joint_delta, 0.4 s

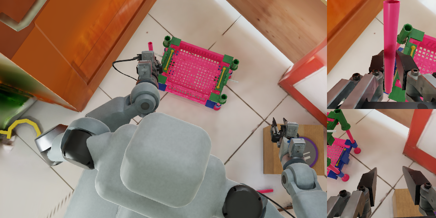R joints -150 16 68 125 64 -5 9, 338 -327 309, 67 24 -70, 34 -94 0, 37. L joints 72 -63 0 -132 -70 27 -84, 385 195 327, 64 21 -74, 39 -92 8, 15. Camera 1 -3 1792, 15 6 -99, 37 -93 0

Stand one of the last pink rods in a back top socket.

R501498495497498505501499 L466473523527555527494485
